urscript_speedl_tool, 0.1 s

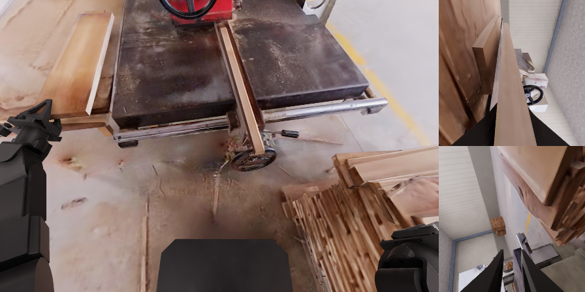R 418 413 51, 78 30 54, -33 94 -5, 20. L -482 425 381, 6 -5 100, 1 -100 -5, 21. Base. Camera 481, 0 87 50, 100 0 0

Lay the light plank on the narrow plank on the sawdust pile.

speedl(in_tool([0.024, 0.007, 0.017, -0.08, 0.06, 0.10]), a=5) # right
rq_move(205) # right
speedl(in_tool([0.021, -0.002, 0.012, 0.00, 0.00, 0.00]), a=5) # left
rq_move(255) # left
set_base([0.000, 0.000, 0.00])
